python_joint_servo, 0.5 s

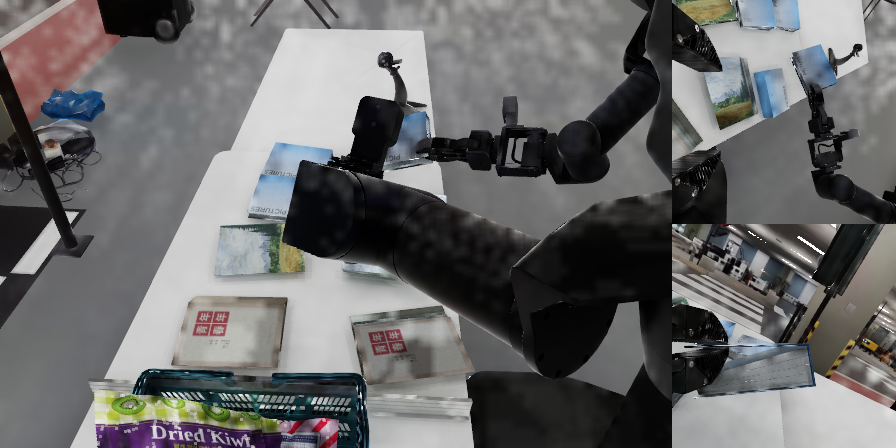R joints 43 -34 16 -106 -100 -51 12, 278 -445 129, 90 -37 -21, -37 -43 -82, 2. L joints 100 136 84 -96 46 6 -57, 377 -11 280, -33 -73 -60, -91 41 1, 81. Camera 443 616 764, 2 -78 -63, -100 -3 0
right.servo_j([0.744, -0.597, 0.281, -1.850, -1.737, -0.893, 0.208])
right.gripper.move(0.002)
left.servo_j([1.744, 2.369, 1.466, -1.678, 0.796, 0.102, -0.991])
left.gripper.move(0.081)

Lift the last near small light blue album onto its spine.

right.servo_j([0.764, -0.752, 0.326, -1.666, -1.366, -0.976, 0.286])
right.gripper.move(0.000)
